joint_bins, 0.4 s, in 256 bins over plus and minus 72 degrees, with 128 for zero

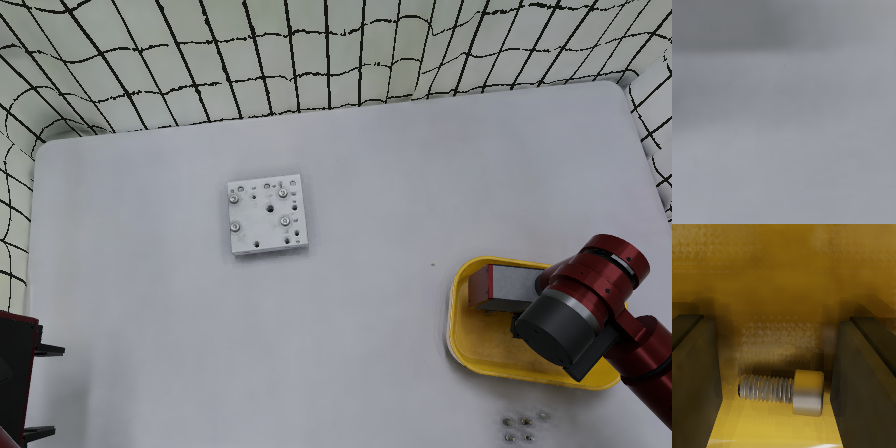R joints 151 -118 59 31 15 -95 49, 457 -170 18, 0 0 -100, 16 99 0, 33. L joints -123 -117 79 -106 39 130 -67, 378 433 132, 0 0 -100, 100 -2 0, 78. Camera 376 111 720, 30 -5 -95, -7 -100 3

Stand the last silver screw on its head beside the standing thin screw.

129 128 128 131 128 125 128 107 128 128 128 128 128 128 128 254
